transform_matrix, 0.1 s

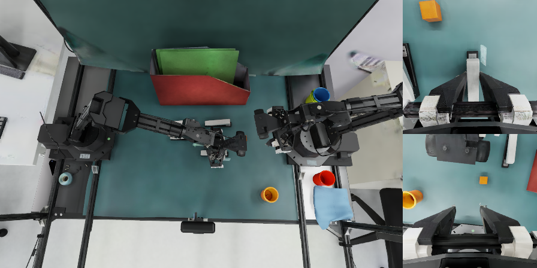R -29 -241 203, -3 25 -97, 99 14 0, 41. L -52 -86 46, 2 -26 -96, -100 -1 -1, 20. Camera -268 -2 975, 30 -1 -95, 2 -100 1
right matrix: -0.133 0.991 -0.032 -0.029 0.958 0.137 0.252 -0.241 0.254 0.003 -0.967 0.203; gripper: 0.041
left matrix: 0.006 -1.000 0.016 -0.052 -0.965 -0.010 -0.264 -0.086 0.264 -0.014 -0.964 0.046; gripper: 0.020

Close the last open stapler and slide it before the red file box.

right matrix: -0.134 0.990 -0.032 -0.029 0.958 0.138 0.251 -0.241 0.253 0.003 -0.967 0.203; gripper: 0.042
left matrix: 0.027 -1.000 0.008 0.007 -0.950 -0.028 -0.310 -0.098 0.310 0.000 -0.951 0.067; gripper: 0.000
